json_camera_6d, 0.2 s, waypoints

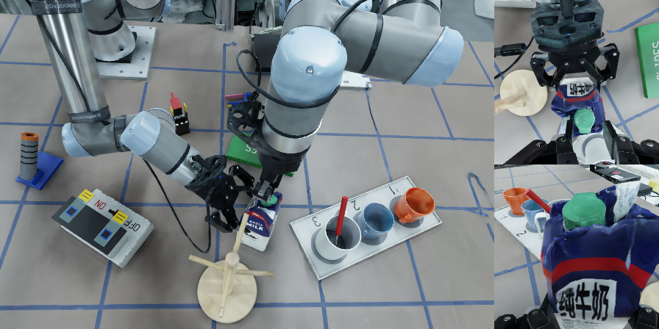R 15 115 722, 70 58 41, -36 79 -49, 75. L 43 43 605, -8 51 86, 45 -75 48, 37. Camera 772, 8 -51 -86
{"right": {"position": [0.015, 0.115, 0.722], "rotation": [0.613, -0.195, -0.766, -0.362, 0.792, -0.491], "gripper": 0.075}, "left": {"position": [0.043, 0.043, 0.605], "rotation": [-0.888, -0.427, 0.171, 0.453, -0.750, 0.482], "gripper": 0.037}}

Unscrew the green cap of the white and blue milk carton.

{"right": {"position": [0.015, 0.115, 0.722], "rotation": [0.614, -0.194, -0.765, -0.364, 0.791, -0.492], "gripper": 0.035}, "left": {"position": [0.043, 0.051, 0.614], "rotation": [-0.882, -0.436, 0.177, 0.464, -0.745, 0.479], "gripper": 0.036}}
